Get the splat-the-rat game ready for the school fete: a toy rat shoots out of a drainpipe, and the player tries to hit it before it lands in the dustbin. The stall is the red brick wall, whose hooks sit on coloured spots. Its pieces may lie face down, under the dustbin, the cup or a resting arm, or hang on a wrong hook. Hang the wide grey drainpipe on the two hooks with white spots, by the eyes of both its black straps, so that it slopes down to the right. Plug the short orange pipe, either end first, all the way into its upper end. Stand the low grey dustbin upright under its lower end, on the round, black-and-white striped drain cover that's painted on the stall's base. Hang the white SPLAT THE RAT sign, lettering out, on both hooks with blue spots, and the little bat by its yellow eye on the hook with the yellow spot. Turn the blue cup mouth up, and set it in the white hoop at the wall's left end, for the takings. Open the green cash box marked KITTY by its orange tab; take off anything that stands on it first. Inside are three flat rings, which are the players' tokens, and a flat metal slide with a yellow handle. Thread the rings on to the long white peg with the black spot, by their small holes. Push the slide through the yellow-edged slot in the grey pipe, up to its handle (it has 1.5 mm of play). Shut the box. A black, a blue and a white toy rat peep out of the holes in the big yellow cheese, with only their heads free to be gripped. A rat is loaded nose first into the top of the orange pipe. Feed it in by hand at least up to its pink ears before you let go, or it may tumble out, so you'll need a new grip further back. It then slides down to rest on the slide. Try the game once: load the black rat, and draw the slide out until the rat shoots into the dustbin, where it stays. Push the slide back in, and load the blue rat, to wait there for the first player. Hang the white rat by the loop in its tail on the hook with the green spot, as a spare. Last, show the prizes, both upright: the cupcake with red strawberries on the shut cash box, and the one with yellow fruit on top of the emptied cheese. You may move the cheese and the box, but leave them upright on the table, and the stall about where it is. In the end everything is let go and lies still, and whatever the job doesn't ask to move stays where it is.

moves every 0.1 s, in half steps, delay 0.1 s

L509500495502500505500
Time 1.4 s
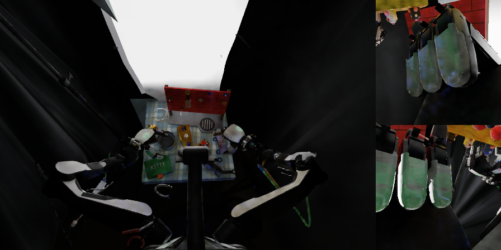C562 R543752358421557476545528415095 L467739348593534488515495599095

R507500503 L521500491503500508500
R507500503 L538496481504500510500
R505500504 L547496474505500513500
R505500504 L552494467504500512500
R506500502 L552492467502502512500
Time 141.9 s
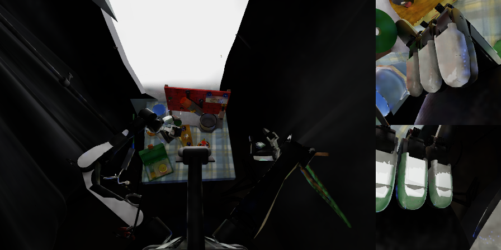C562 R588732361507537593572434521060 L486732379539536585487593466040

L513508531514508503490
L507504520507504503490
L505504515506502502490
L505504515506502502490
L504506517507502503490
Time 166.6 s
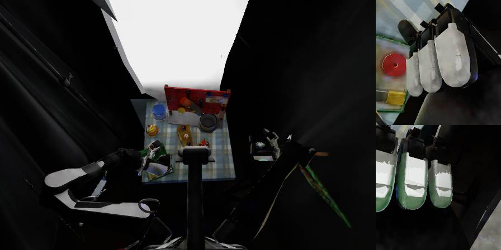C562 R588732361507537593572434521060 L470742337507583555578530446053

L483530458472470490500
L484532459470472490500
L487530462473474491500
L494522474482482492500
L497520477483484493500
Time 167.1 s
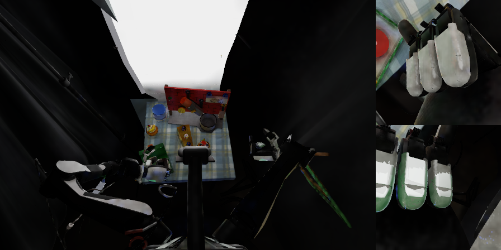C562 R588732361507537593572434521060 L466748329503592539591513461053

L497518481486486492500
L499516482487486495500
L501514483489488495500
L501510487492492494500
L500512489492492494500
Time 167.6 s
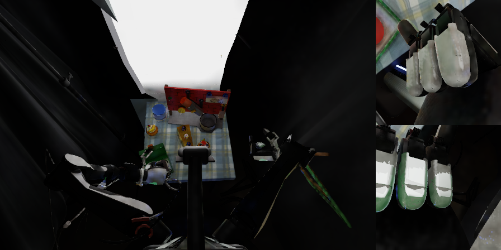C562 R588732361507537593572434521060 L465752325503595530596506471053

L499514491492490494500
L499514493492488494500
L500510494495494496500
L502504496
hold
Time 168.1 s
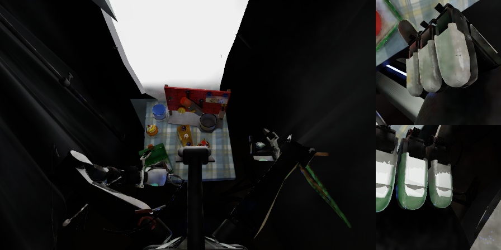C562 R588732361507537593572434521060 L465754323505597525597501477053

hold
hold
L500514504
L501526509
L501532509
L502522505
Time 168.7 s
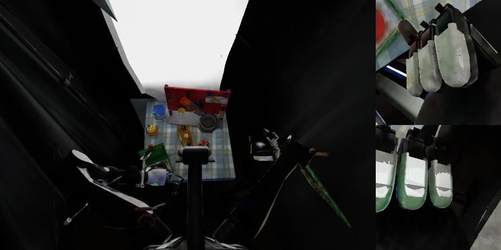C562 R588732361507537593572434521060 L465757324506597526597500477053

L503518503500498500500
L503516503
L504518502
L503518503
L503518503
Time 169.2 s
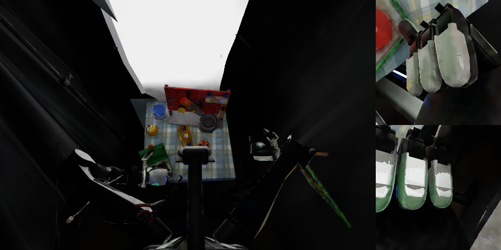C562 R588732361507537593572434521060 L465761325505596526598500478053

L502516505
L501510503
L500508500500500500460
L500508500499500502460
L501506498497500501460
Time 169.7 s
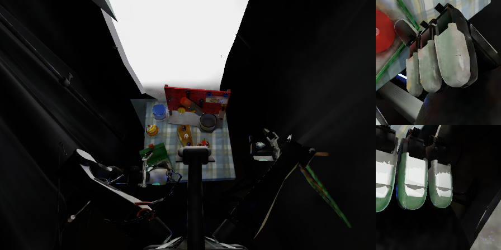C562 R588732361507537593572434521060 L465763327506596527597500478041

L502504496497498501465
L502504496497498501465
L501504498499500502465
L498504499
hold
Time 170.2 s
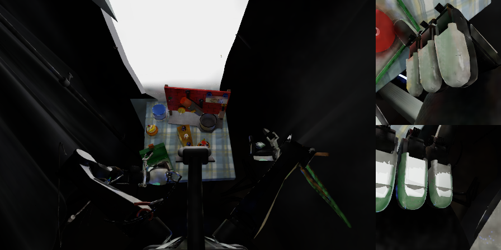C562 R588732361507537593572434521060 L465763327506596527598501478039

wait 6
L498488499
L498474499
L499452502502504501490
L503430508508508501490
L506426522518518503490
L507434531523526507490
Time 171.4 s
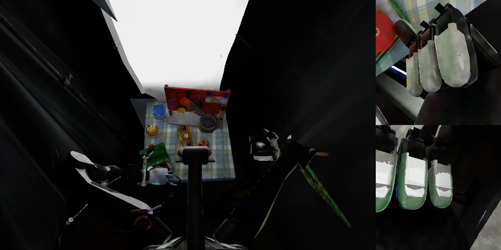C562 R588732361507537593572434521060 L466756325504597525597503475039

L508446538528530510490
L510450543532532511490
L511454546530530510490
L511456548533530509490
L513460547533530509490
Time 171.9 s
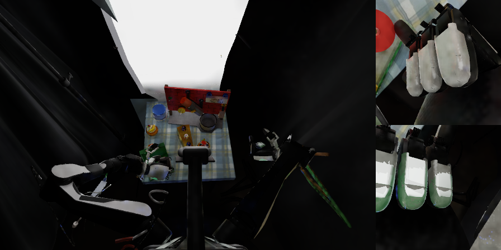C562 R588732361507537593572434521060 L469747333503591542587518454039

L513464542530530510490
L517464544528530511490
L517468542528532511490
L521468543530532512490
L519474543527530513490
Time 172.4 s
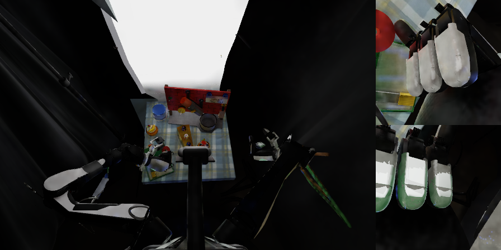C562 R588732361507537593572434521060 L472740344505579561571540442039

L521476543528530516490
L519478543525530517490
L521480543525530519490
L519482543525528519490
L519484543524528521490
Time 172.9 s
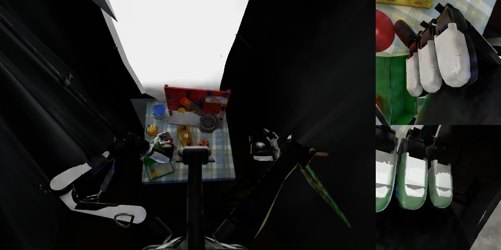C562 R588732361507537593572434521060 L476735355510565575550562440039

L519484543524528521490
L520486545524528521490
L520488545523526523490
L519490543523526523490
L521492543523526523490
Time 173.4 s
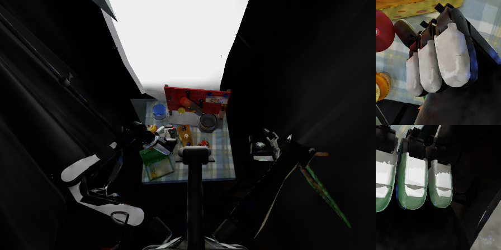C562 R588732361507537593572434521060 L480732366516550585526581447039

L519496543522526524490
L518500544524526525490
L519504543523526523490
L519508543523524523490
L511508526513514516490
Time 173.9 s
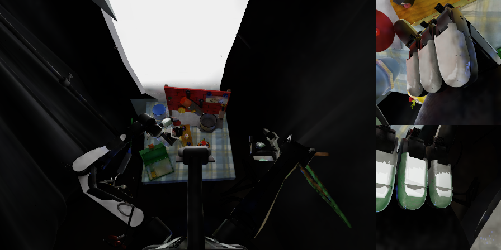C562 R588732361507537593572434521060 L485731377526535590500593463039

L509510521510512513490
L507512520510512513490
L505512526512510513490
L505512519509510510490
L501510509506508507490
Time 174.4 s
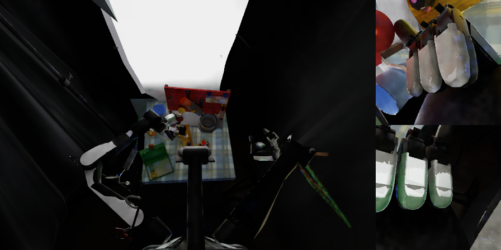C562 R588732361507537593572434521060 L489732384532528591488596475039

L497510507503504508490
L494510508503504508490
L495510511503506508490
L495510511503506508490
L495510511503504508490
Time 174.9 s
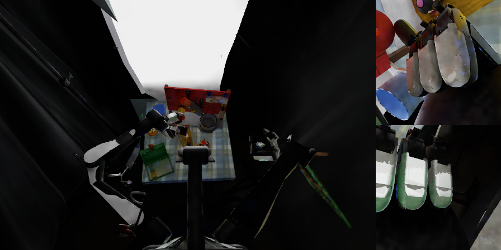C562 R588732361507537593572434521060 L491734387535524590483597481039

L495508507
L493506501
L490504498
L488504497
L488504497
L490504498
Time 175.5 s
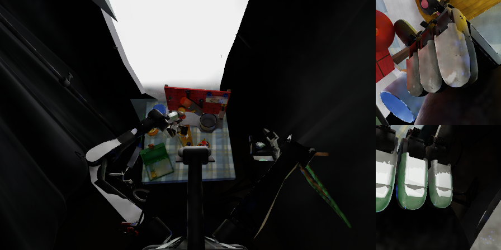C562 R588732361507537593572434521060 L491735388536524590481597482039

L492502499
L494500500
L496500500
hold
hold
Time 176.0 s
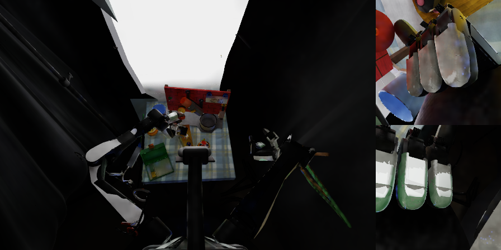C562 R588732361507537593572434521060 L491735388536525590480596482039

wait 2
L497498501
L494498504498500499490
L492498508
L494500510
L500498506
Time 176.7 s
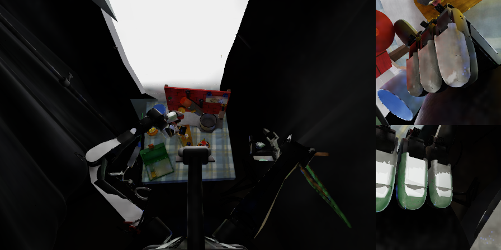C562 R588732361507537593572434521061 L489735389536525590479596481039

hold
hold
hold
L506498500499500497490
L509498499
L509498499
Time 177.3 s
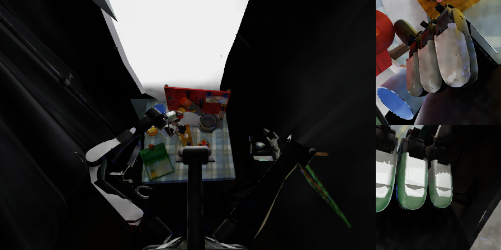C562 R588732361507537593572434521061 L489735389536526590480596480039

L507498499
L504498500
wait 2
L500502500
hold
L499504502
L500504506
L500504511
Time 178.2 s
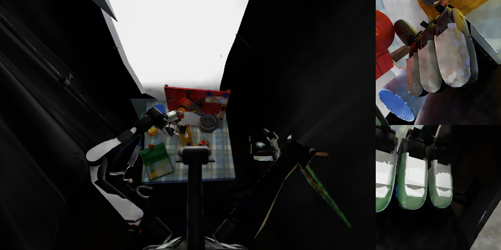C562 R588732361507537593572434521061 L489735389536525590481596480038

L501504513
L503506514
L502504516
L502504512
L502504512
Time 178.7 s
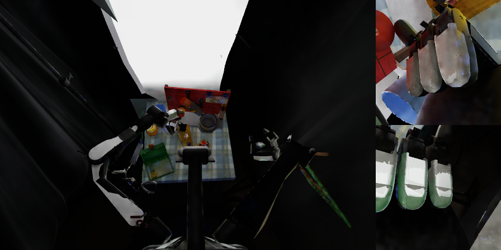C562 R588732361507537593572434521061 L490736393536525590481596480038

L501504513
L502504512
L501504513
L503504514
L501504513
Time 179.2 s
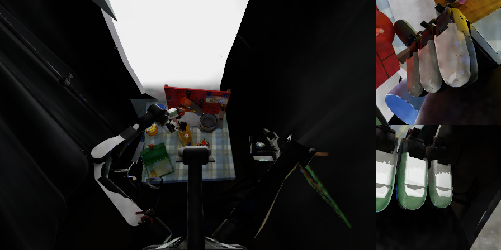C562 R588732361507537593572434521061 L490736395536526590481596480038

L502504512
L501504509
L500502506
hold
hold
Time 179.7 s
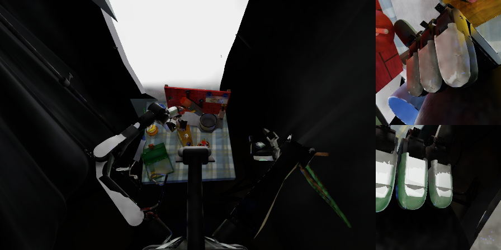C562 R588732361507537593572434521061 L490737397536525590481596480038

hold
L500502500500502500523
L500502500500502500523
L500502500500500500520
L500502500500500500512
L501502498500502500508
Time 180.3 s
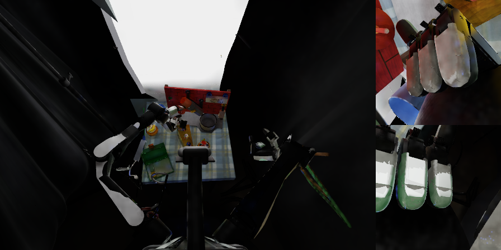C562 R588732361507537593572434521061 L490737397536525590481596481048

L501500498500500500506
L500500500500500500506
L500500500500500500505
L500500500500500500505
L500500500500500500505
L500500500500500500505
L500500500500500500505
R480506492496500505500 L496496488
R457512482494502508500 L490494476
R437514474493502512500 L488490467
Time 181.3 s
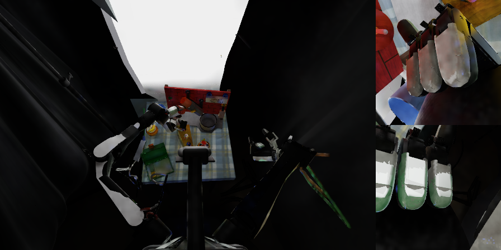C562 R586733360506539592573435522061 L490737396537525590481596481051

R430512471490502513500 L480490466
R428512470490500513500 L480488466503500499500
R451506482494500508500 L486490477
R453508483494500508496 L488490482510504498500
R444510479494500510500 L489488485516506498500
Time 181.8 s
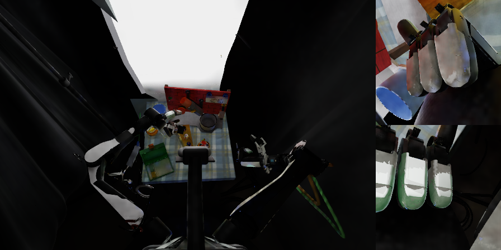C562 R572737354503546589579445526061 L488735389538524590481597482051

R431512474491502511500 L490486483519508497500
R446508478494500508500 L488492487512504498500
R447508481494500508495 L489492489515504495500
R440512477492500510495 L494488489519508495500
R429512473489500511500 L493488484524510495500
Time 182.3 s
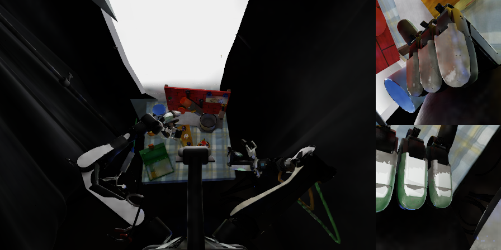C562 R559739349501552586583451529058 L487732386543511590484599496051

R445510477492500510500 L494490489517506496500
R446508480494500508495 L494490489516506498500
R436512476490500509495 L496486490519508497500
R425514473488500513500 L495484485522510494500
R442508478494498510500 L494490489515506495500
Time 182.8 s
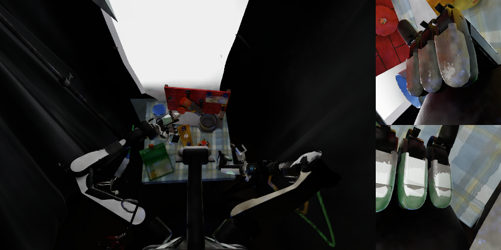C562 R545742344498558581586460531053 L486729384550495587487598513051

R444510479492500510495 L493490491517506496500
R436512476488500508495 L496486490519510495500
R425514473487500510500 L495484485521512496500
R440508477492498510500 L494490489516506498500
R440508477490498509494 L494488489517508496500
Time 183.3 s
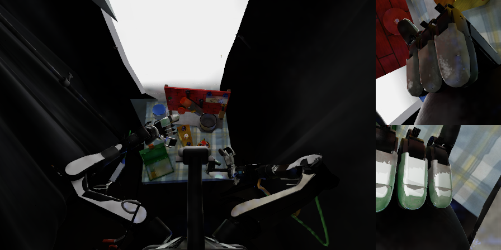C562 R531744339493564577589469534048 L486726381555480581492595529051

R434510477487500510494 L495486485519512495500
R422510474487498510500 L493484484522512494500
R441508476490498509500 L493488491514508497500
R440506477490498509495 L496488490514510497496
R434510477485498509495 L496484488518512494500
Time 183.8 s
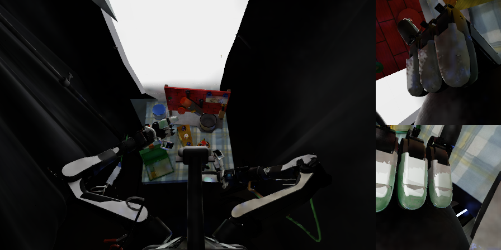C562 R517747334489570570590478536042 L485723378562466571499590544051

R420508474485498509500 L493484486519514495500
R438504477491496507500 L493488491514510497500
R439506475488496508500 L492486492512510496500
R432508476485498509500 L491484490515514495500
R420506474485498509500 L489480489518516494500
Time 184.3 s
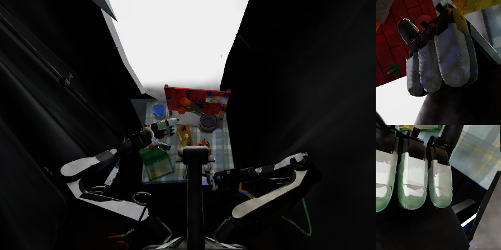C562 R504748330485576563591486539039 L485720375567456559507584554051

R438504477489496506500 L489486495512510496500
R438506477486496507500 L489484495512512496500
R431506478486496507500 L490482492514516497500
R420506474484496508500 L489478489516520498500
R438504477487496505500 L490486492513516501500
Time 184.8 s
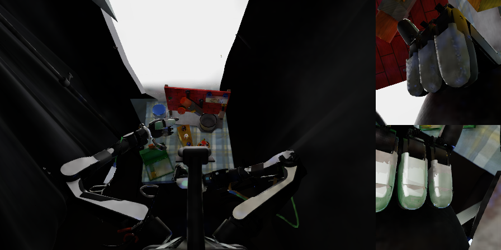C562 R490749325480582554591496541039 L484716372571446546518577561051

R438504477487494505500 L490486494511516500500
R431504478484496507500 L488482493512518498500
R420504478484496507500 L489478491516522498500
R437502479487496505500 L491482496510514498500
R438506477487496505500 L493482497510514498500
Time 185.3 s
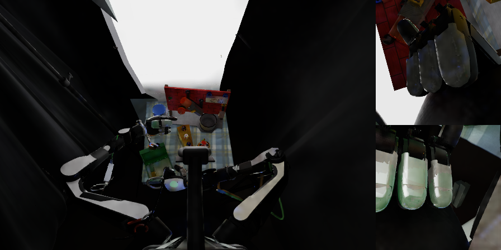C562 R475750321475587543590505543039 L481712370576442529528570565051

R431510478483496504500 L492476492512520496500
R419512475479496504500 L490472492512522496500
R439504481487496505500 L492480499509514499500
R447506482490498504500 L492474494512520498500
R446514484486500503500 L487464488516530498500
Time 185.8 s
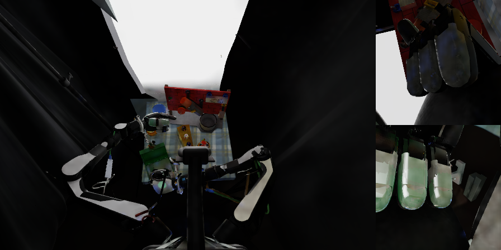C562 R461752317472591531589513543039 L479707368578439513539565566051

R461512488488500502500 L484456487519536497500
R478502491 L483454489519536497500
R493500497 L485454489516538498500
L489456491515536500500
L493470495512522498500
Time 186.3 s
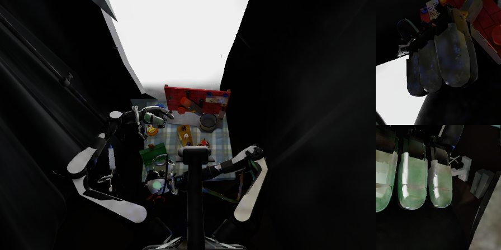C562 R456754315472592526589516542039 L476697364577439481559555559051

L495476496509518499500
L494478493508518501500
L496476494509518499500
L497478497505514498500
R500500500 L497486497504512500500
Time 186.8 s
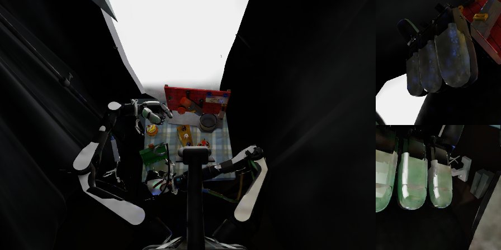C562 R456754315472592526589516542039 L474691362572440465568551553051

L497488497504510500500
L497486497504510500500
L497484497504512500500
L498486499504510500500
L500492500
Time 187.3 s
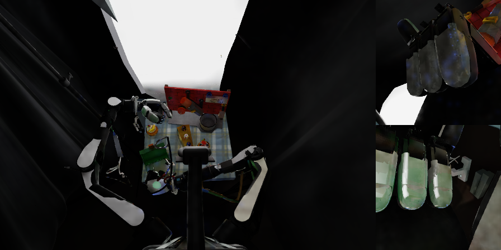C562 R456754315472592526589516542039 L473688361569441457573550548051

hold
hold
hold
R497516501
R494526504
R493532506
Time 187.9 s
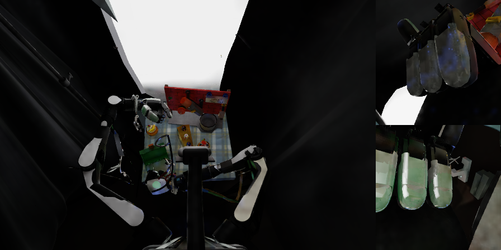C562 R455755316471592526589516542039 L473688361568442455573549547051

R494520504
R493514501
R493514501497500501500
R495518502
R496516505
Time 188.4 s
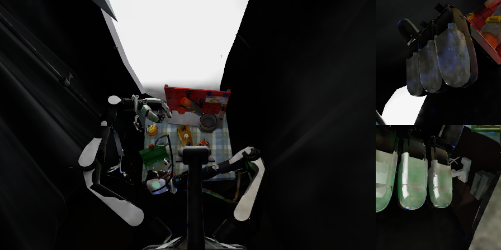C562 R454760317471592525589516542039 L473688361568442455573549547051

R495516502
R495516502
R496510500
R498506499500502500464
R501504498500502500464
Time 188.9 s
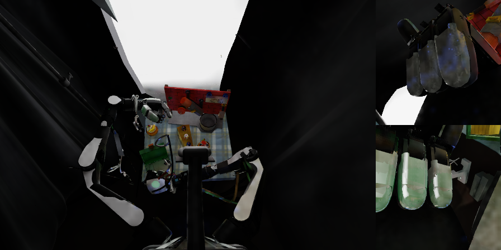C562 R453762318470592526589517542032 L473688361568442455573549547051

R502506496496500498477
R501504498
R502504501
R504504502
R502504501
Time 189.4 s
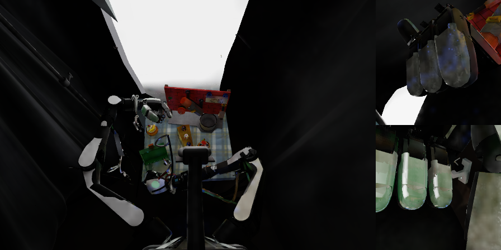C562 R453762317470592525589517542000 L473688361568442455573549547051

hold
hold
hold
hold
R500494500500502496516
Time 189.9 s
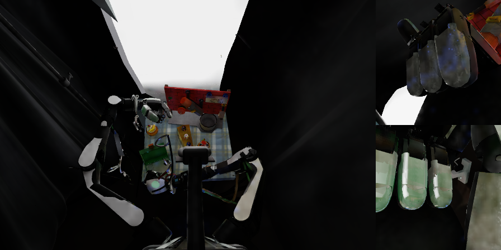C562 R453762317470592525589517542000 L473688361568442455573549547051

R499486502499502493516
R498484499496502483526
R494484500496502479521
R496484500497506475527
R496482500497506475522
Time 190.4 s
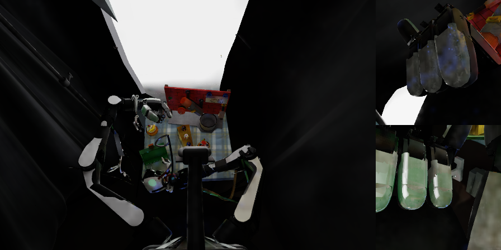C562 R453761318484596522592506538018 L473688361568442455573549547051

R494484500503502486516
R493490495502498496511
R493492495501496503508
R493494495499498502506
R495494496501500503505
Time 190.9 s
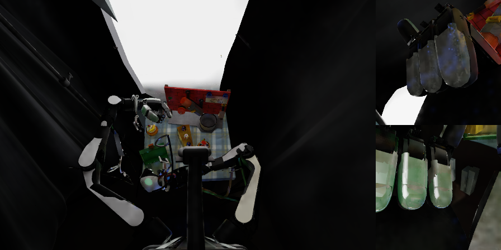C562 R454760319494597523593497536033 L473688361568442455573549547051

R493492495501498503505
R494494498
hold
hold
hold
